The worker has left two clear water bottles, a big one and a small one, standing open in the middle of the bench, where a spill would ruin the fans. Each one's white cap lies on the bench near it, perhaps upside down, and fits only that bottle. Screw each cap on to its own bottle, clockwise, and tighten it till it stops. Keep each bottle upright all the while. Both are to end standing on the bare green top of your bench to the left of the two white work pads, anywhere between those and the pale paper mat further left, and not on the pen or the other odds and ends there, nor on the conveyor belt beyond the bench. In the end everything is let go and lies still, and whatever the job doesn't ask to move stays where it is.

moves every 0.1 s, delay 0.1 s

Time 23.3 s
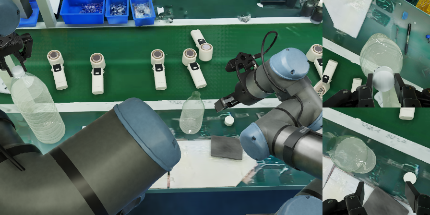C555 R549710397473593523588514546058 L404665394500600501414500449032

R523549519481512484500 L500506499
R518543517485510486500 L500505499
R510531513490506490500 L501504499
R507523510492504492500 L501504499
R503511504496502497500 L501504498
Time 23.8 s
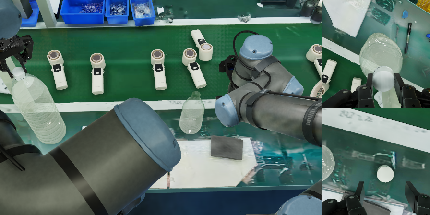C555 R558730405498600502596502529058 L404666394499600501414500449032

R501505502 L501504498
R500500500 L501504498
L502503498
L502503499
L502503499
L501503499
L501503498
L501503498
R500505500 L501503498499500499540
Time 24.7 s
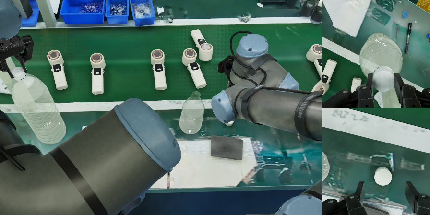C555 R559732405500600499596500528058 L404666394499600501414500449032

R500510500 L501503498499500499540
R500520499 L501503499499500499540
R501526498 L501503499499500500539
R501527498 L500501500499500500527
R500524499 L500499499499500500514
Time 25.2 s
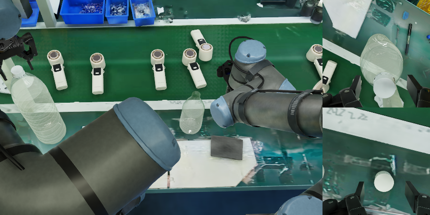C555 R559738405500600500596501528058 L404667393500600500414500449072

R500516499 L500490500
R500511499 L500482500
R500504499500500499460 L499476501
R500503499500500499460 L499475501
R500501499500500499460 L500479501
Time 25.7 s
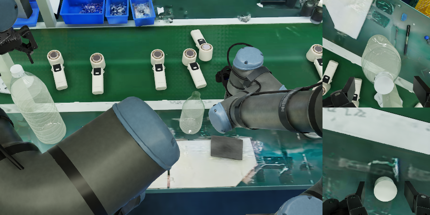C555 R558744405500600500596500528048 L404661393500600499414500449080

R501501499500500500460 L500483500
R500501499500500500470 L500491500
R500501499500500500470 L499495500
R500501499500500500470
hold
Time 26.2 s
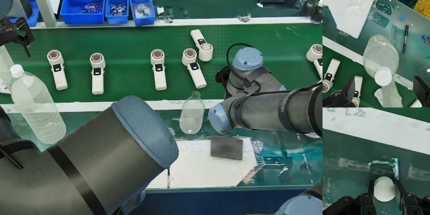C555 R558744405500600500596500528030 L404656393500600499414500449080

R501497499 L506499500498497500478
R500493499 L512498499496494499478
R499481500502499502490 L527499498491488497480
R497472501504499504490 L536500496487484496495
R494462501510497510490 L557504495479476495500
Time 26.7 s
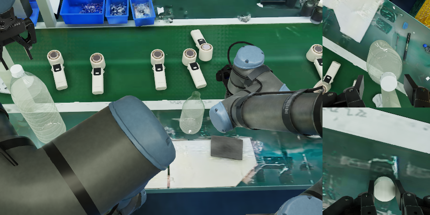C555 R558740405499600501596501528030 L410656393503600493420498441058

R493459500514496513490 L569507494473471494500
R489456501521493520490 L577511495469467493500
R486456501525491522490 L576513496468467493500
R482454499530489525490 L579515497466467495500
R480452497532489526490 L583516497463466496500
